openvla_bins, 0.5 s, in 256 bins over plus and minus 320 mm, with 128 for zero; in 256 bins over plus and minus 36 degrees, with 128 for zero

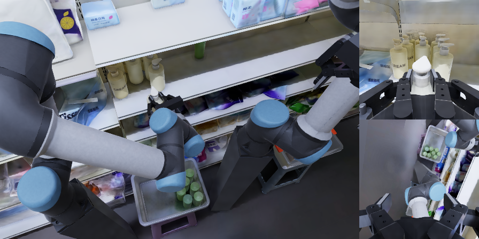R 270 -27 410, -1 43 90, -58 -74 34, 85. L -90 -84 943, -46 -59 66, 88 -42 24, 28. Camera 939, 0 -52 -85

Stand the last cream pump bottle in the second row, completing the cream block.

128 128 128 128 128 128 255 118 107 146 121 123 118 0
